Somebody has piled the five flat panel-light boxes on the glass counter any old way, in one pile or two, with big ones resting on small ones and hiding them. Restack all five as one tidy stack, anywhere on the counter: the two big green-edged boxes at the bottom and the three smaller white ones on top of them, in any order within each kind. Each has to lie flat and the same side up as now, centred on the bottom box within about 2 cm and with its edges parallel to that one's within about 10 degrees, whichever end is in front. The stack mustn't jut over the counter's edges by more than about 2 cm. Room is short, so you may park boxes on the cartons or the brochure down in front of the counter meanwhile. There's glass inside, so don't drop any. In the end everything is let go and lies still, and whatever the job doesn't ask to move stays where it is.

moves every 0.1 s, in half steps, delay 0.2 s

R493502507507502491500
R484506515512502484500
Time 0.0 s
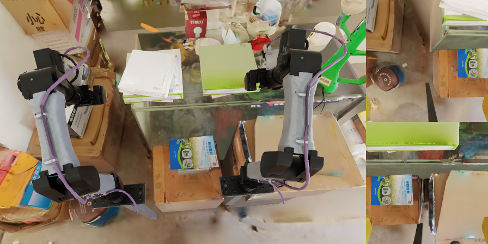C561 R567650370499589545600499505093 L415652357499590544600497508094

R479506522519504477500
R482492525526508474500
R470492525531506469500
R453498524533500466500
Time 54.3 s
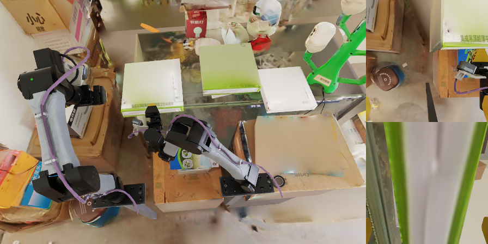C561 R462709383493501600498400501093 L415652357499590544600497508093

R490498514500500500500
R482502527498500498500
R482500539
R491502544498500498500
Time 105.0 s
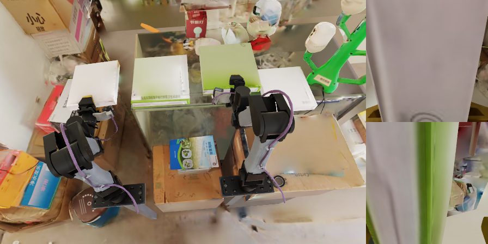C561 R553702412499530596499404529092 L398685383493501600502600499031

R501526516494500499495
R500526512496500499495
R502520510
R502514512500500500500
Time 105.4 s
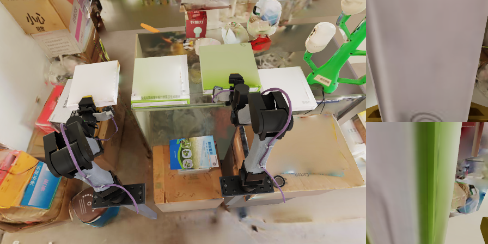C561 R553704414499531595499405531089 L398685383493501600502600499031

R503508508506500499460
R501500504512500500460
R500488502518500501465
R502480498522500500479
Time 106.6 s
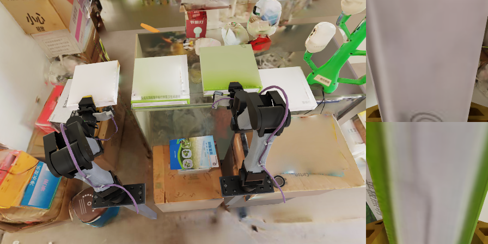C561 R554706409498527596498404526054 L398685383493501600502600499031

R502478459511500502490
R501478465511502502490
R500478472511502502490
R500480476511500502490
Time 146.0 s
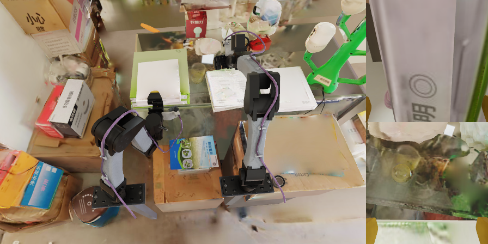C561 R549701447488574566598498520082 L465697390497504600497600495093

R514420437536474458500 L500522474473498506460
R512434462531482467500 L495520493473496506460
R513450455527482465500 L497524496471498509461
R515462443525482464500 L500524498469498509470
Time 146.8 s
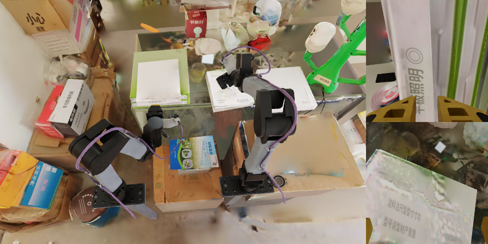C561 R551695423490566575584465542092 L465698379497521598497598479014

R513466443519484469500 L511484518494502499500
R515466441521482466500 L511488531498504500500
R515476445518486471500 L511490533
R516472439517484469500 L509494541
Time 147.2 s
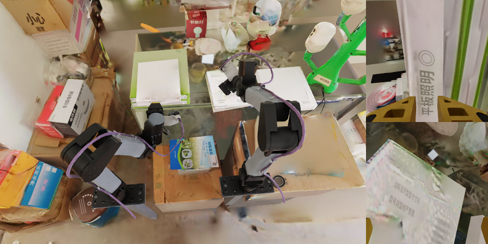C561 R551692415490561578575453546092 L466695380497524597499597476014

R514470437519480467500 L509504545497504505500
R513480443516484471500 L509508541495504505500
R510474438518480471500 L509506545495504505500
R508472434521478468500 L510502549497506505500
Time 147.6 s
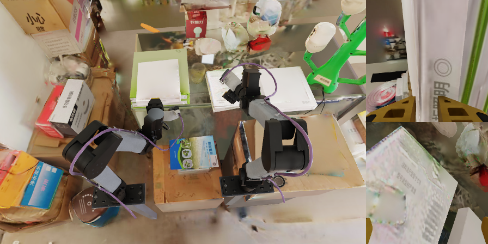C561 R554689402492557582561438549092 L466694385497523597501597477014

R505480444516482473500 L509500545497504507500
R503482453522480470500 L508502549497504507500
R504488459525480468500 L508502551497504507500
R506512461525480464500 L508502562495504505500
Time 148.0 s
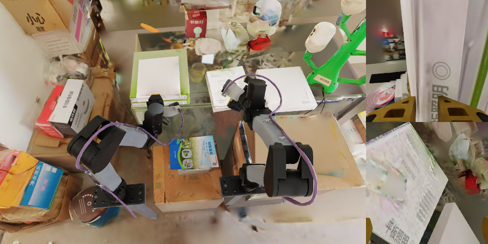C561 R555686393492550586547426548092 L466694390497523597501597477014

R506514475529482463500 L506502564495504505500
R503522493529484465500 L504502564495504507500
R502530500527486465500 L502504562497502507500
R498534502525486468500 L503506546495502507500
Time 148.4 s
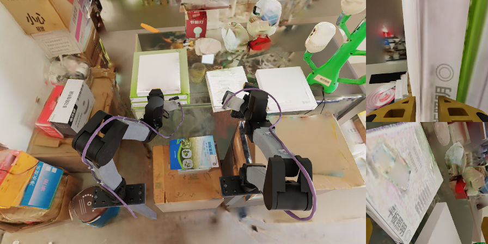C561 R556689387491544589532417545092 L466693397497523597502597477014

R499532504522488470500 L505508530495504507500
R499524504522488474500 L505508517495504507500
R501518506524490476500 L506508515495504507500
R501516504523490478500 L506508515495504507500
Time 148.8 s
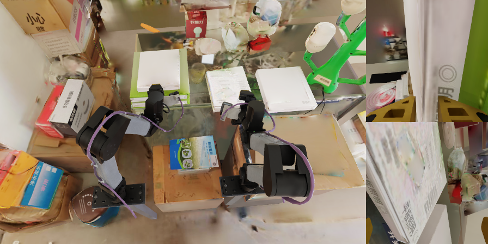C561 R557699385491540591514410541092 L466693403496522597502597478014

R500516502523490478500 L505508515495504505500
R500514502519492481500 L504508514495504505500
R500520500517492481500 L503508508
R498522511512496488500 L502508502
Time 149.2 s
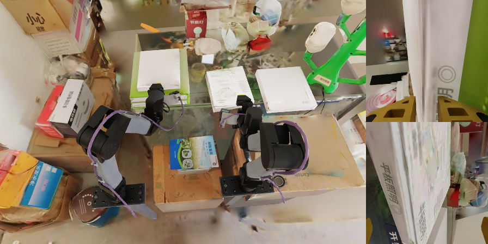C561 R557707385490537592502407537092 L466693404497523597501597477014

R497520519507498495500 L500508500
R498512525506500499500 L500504500
R500494526508502501500
R500498526508502501500
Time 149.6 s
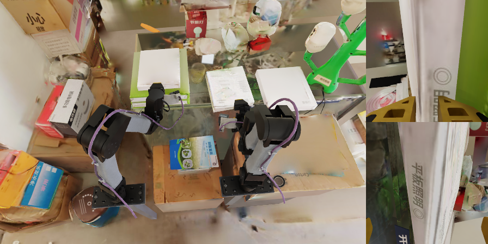C561 R557715385490538592496408538092 L466694405498524597499597476014

R497504521
R497514519500502500500
R497510517
R497506517
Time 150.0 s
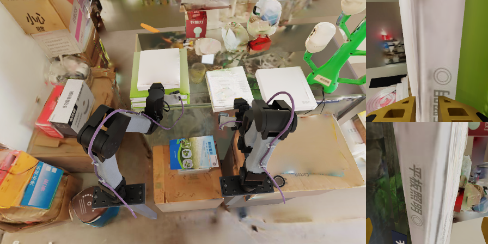C561 R557716388490537592496407537092 L466694405498524597499597476014

R496514515498502500500
R496518513
R498510512
R497510507
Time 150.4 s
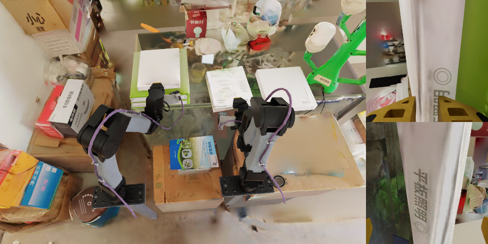C561 R556717389490537592496407537092 L466694405498524597499597476014

R499504504
R499502504
R499504504
R499504504
R501502504
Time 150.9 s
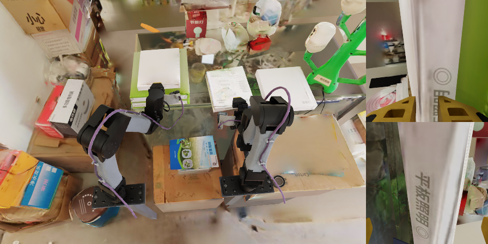C561 R556718390489537592495407537092 L466694405498524597499597476014

R503500504
hold
hold
hold
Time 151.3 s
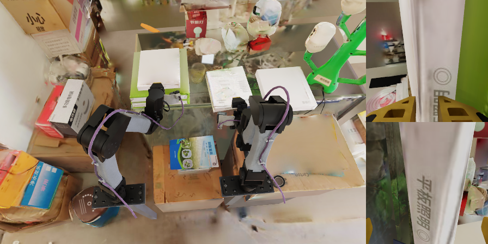C561 R556718391490537592495407537092 L466694405498524597499597476014

hold
R498498511502500502500 L495504468490498502500
R497496521504500501500 L492504438481496505500
R498496527 L487506419475494506500
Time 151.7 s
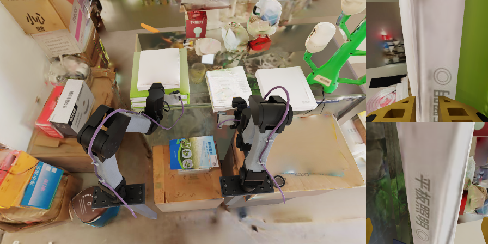C561 R556718391490537592496407537092 L466694405498524597499597476014

R499496529506500501500 L486490403476498504500
R499500529508500501500 L486470403484500501500
R497504521506500501500 L485468417491500497500
R496504525 L468470426495504497540
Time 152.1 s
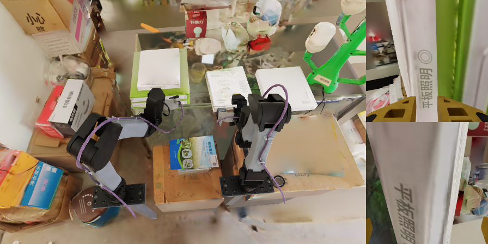C561 R556717395490534594496406534092 L466693395497535594496594465014

R495498531 L448478429497508496540
R496498525 L457490444498508498540
R498502511 L448488454500510498540
R501506496 L445492460500514498530
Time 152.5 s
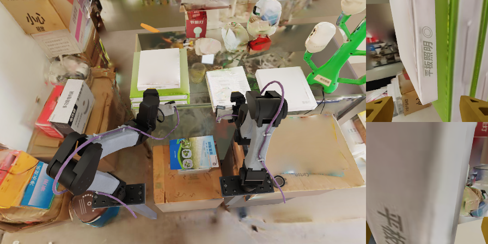C561 R555718400490531595496405531092 L461688385499538593497593462058

R501506494 L445500458498514500511
R501504494496500501495 L444496456500516498500
R501504494496500501495 L448496456502520498500
R501502494 L451502457500518498500
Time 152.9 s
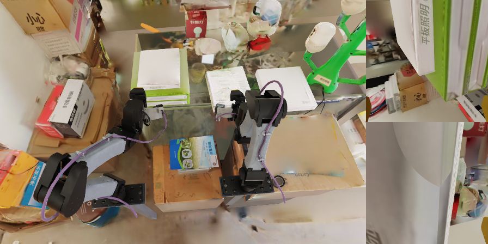C561 R555717401490530595497405530092 L451687380500539592497592461093

R501500494 L453500457500518500500
R501496494 L455498457502520498500
R501496494 L463502461502518498500
R501482492500500500460 L461502460502518500500
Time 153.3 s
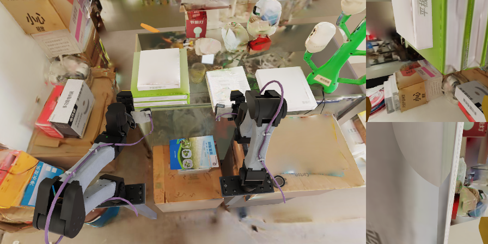C561 R555717401490530595497405530088 L438685375503539592498592461093

R501468492504500501460 L461500462502522500500
R500470490504500501460 L475502468502518500500
R501452494511498502460 L477500467504520499500
R503450491511500502460 L480500465504522499500
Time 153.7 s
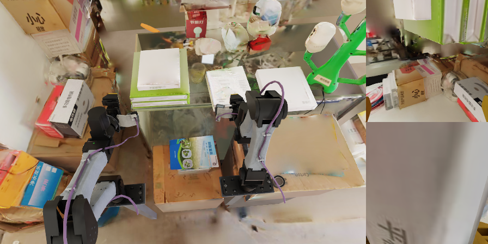C561 R555717401490531595497405531048 L426684371503539592499592461093

R504456487507500503461 L455498461506518499500
R505462483505500503463 L453494459508520501500
R506460485505500503464 L462494466506518501500
R506458487507502503464 L474492474507514503500
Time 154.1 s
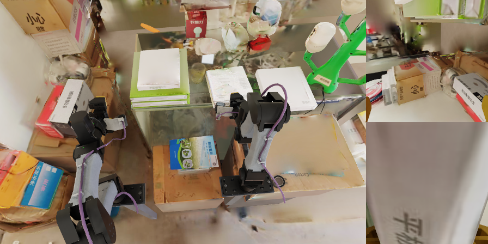C561 R554712401489527596496404527037 L416683367504538592501592462093

R506458489507502503465 L481488483507512503500
R506460489507502503490 L484484488507510503500
R505462491507500503490 L487478494507508503500
R505456493509500503490 L500478498509508505500
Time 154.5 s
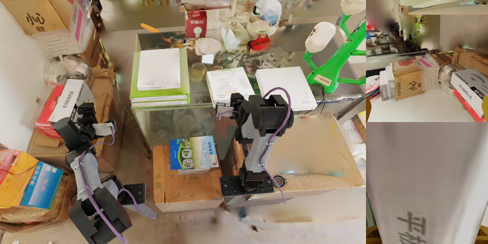C561 R554710399489528595496404528035 L407685362504539592502592461093

R505452493511500502490 L510480500509510503500
R507448493513502504490 L512484500507510503500
R507446495515502504490 L512484500507508503500
R506442497517502503490 L510484500507506503500
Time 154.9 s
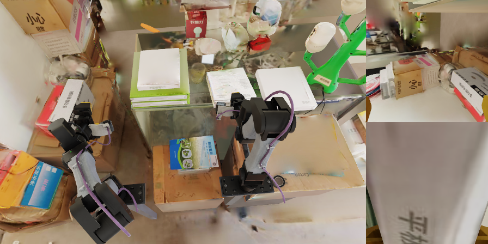C561 R554708398489529595496404529035 L404684362504538592502592462093

R506438499519502503490 L510482500507506503500
R506436499519502503490 L510484500507506503500
R506440499519502503490 L508484499507504503500
R506442501519500503490 L504486499505504503500
